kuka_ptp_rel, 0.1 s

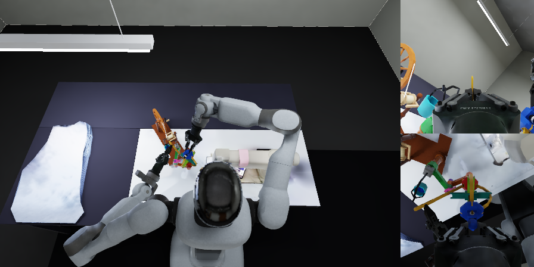R joints 49 79 -81 86 -123 3 73, 341 117 352, -38 30 -87, -57 -82 -3, 19. L joints -56 31 142 -123 -89 -26 22, 401 220 288, 89 -45 10, -39 -63 67, 3. Camera -170 42 1427, 50 1 -87, 1 -100 0

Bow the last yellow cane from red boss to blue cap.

R: GRIP(0.0)
L: PTP_REL {A1 -0.76, A2 1.06, A3 0.82, A4 0.16, A5 1.01, A6 0.57, A7 -0.12}
L: GRIP(0.0)
